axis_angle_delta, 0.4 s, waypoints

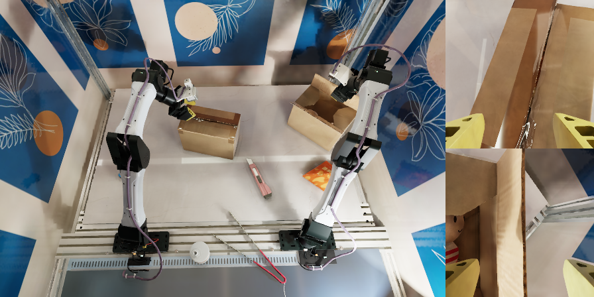R 539 -473 237, 62 7 -78, 64 -62 46, 63. L 454 112 219, 5 -71 -71, -100 -3 -4, 50. Camera -169 -5 998, 50 0 -87, -1 -100 -1

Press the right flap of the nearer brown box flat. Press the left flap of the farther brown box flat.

right position: 0.1 0.5 -3.8; rotation: 0.89 0.17 0.42 7.2; gripper: 6.0
left position: 0.4 -2.2 -4.6; rotation: 0.84 0.54 0.00 6.7; gripper: 2.0
